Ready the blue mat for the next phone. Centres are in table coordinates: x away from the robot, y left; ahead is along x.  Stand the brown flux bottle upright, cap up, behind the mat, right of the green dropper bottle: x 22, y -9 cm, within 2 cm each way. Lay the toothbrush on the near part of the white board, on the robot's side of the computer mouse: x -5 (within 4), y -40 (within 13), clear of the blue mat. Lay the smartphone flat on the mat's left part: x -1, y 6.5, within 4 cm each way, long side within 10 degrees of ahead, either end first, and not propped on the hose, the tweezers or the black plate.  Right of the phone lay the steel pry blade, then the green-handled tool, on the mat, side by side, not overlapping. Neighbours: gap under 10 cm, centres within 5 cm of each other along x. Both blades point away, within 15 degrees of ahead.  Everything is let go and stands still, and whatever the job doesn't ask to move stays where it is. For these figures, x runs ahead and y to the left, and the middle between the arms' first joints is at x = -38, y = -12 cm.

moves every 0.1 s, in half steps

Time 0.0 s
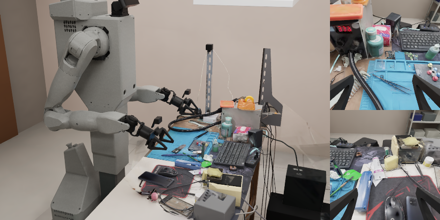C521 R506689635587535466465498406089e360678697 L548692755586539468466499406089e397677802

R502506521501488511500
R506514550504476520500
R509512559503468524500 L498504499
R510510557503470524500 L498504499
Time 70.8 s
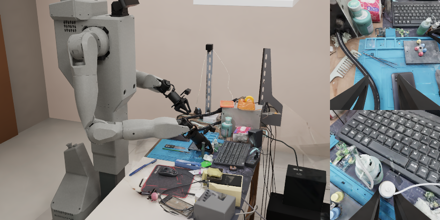C521 R563724689568572515521501402019e419685668 L537692749569567472462500408043e436665851

R499500502500500500492
R499500502500500500492
R500500500500500500494
R500500500500500500495
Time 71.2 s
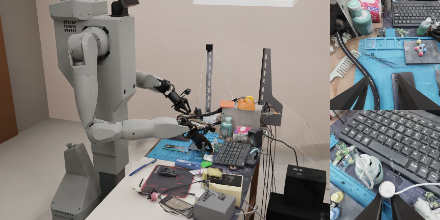C521 R563724689568572515521501402012e419685668 L537692749569567472462500408043e436665851

R500500500500500500495
R500500500500500500495
R500500500500500500506
hold
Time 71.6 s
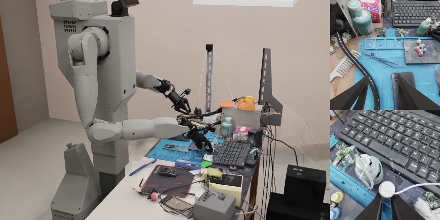C521 R563724689568572515521501402012e419685668 L537692749569567472462500408043e436665851

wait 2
R500496500
R500492500
R499494498500506500500
R498496493500510500500
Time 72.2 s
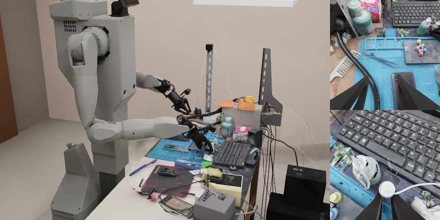C521 R563723687568572513518500402012e418685669 L537692749569567472462500408043e436665851

R494498498500512500500
R494502500500512500500
R494506505502506501500e494502505
R498508506e498500491
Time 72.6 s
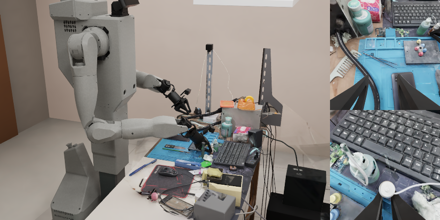C521 R562724688569572509512501401012e417686673 L537692749569567472462500408043e436665851

R501504496
R502500494
R501500496500500500518
R501500498501500498518
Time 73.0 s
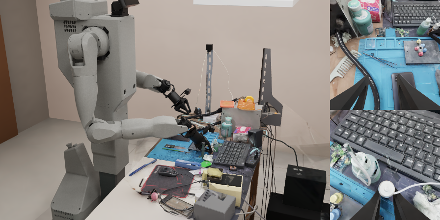C521 R562724688569572509512501401024e417686672 L537692749569567472462500408043e436665851

R501500498501500498511
hold
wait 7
R486488498
R474474496
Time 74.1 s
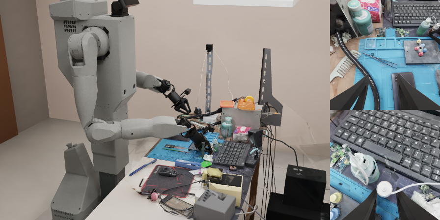C521 R561722687569571509512501401029e416686671 L537692749569567472462500408043e436665851

R466466496
R466468496
R461462497
R457454496
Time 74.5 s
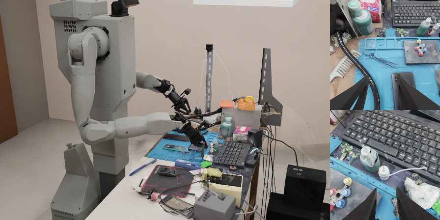C521 R554715686569571509512501401029e410686669 L537692749569567472462500408043e436665851

R453444496e464498475
R451440496e469486422
R468464495
R488484490e497492461
